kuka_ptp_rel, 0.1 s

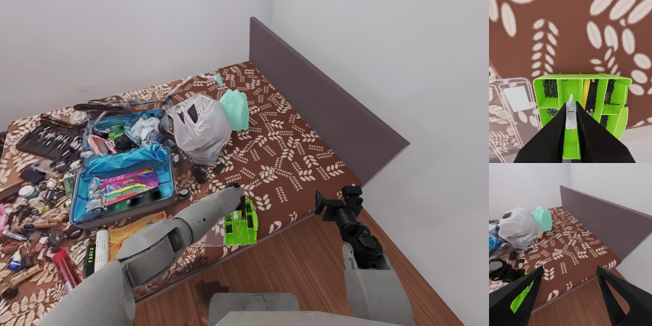R joints 30 -2 -2 125 -5 -27 1, 449 -232 430, 93 2 -37, 1 -100 -4, 89. L joints 33 16 -70 -46 97 36 -38, 547 105 53, 8 1 -100, 8 -100 0, 15. Torso joints -171. Base. Camera 158 60 1038, 56 0 -83, 0 -100 0

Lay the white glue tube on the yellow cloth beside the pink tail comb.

L: PTP_REL {A1 -0.66, A2 2.14, A3 0.55, A4 -3.83, A5 0.50, A6 -0.21, A7 -0.04}
L: GRIP(0.2)
